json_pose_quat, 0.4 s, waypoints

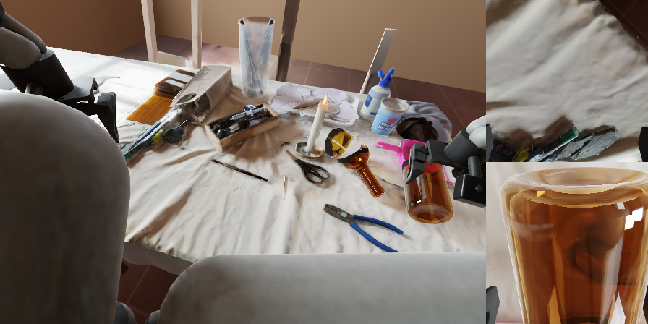R 343 -353 55, 1 -1 -100, 43 90 -1, 88. L 334 317 193, -1 -1 -100, -33 94 0, 89. Base. Camera 56 59 428, 70 -1 -72, -1 -100 0
{"right": {"position": [0.343, -0.353, 0.055], "rotation": [0.005, 0.220, 0.975, -0.006], "gripper": 0.088}, "left": {"position": [0.334, 0.317, 0.193], "rotation": [0.003, 0.169, -0.986, 0.003], "gripper": 0.089}, "base": [0.000, 0.000, 0.000]}

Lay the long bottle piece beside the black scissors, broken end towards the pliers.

{"right": {"position": [0.342, -0.352, 0.041], "rotation": [0.003, 0.218, 0.976, -0.005], "gripper": 0.055}}
